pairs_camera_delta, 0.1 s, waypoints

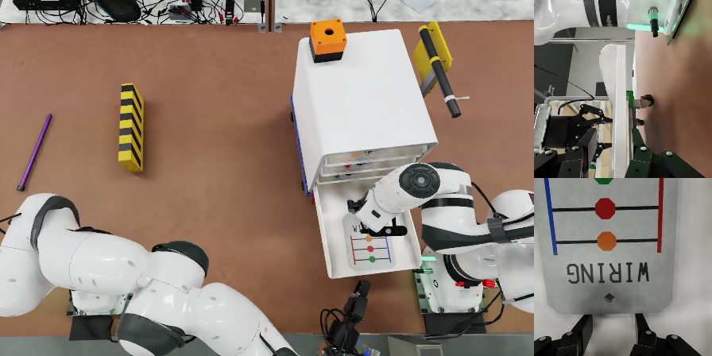R 285 92 943, -1 27 96, -100 5 -3, 49. L 265 296 876, 47 -82 32, 0 36 93, 40. Camera 1039, -1 -36 -93

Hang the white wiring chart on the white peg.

R: position x=+4 y=+31 z=-11 rotation rx=-8.8 ry=+1.3 rz=-1.9 grip=-1 | L: position x=-1 y=+0 z=+0 rotation rx=+0.1 ry=+0.1 rz=-0.2 grip=+1
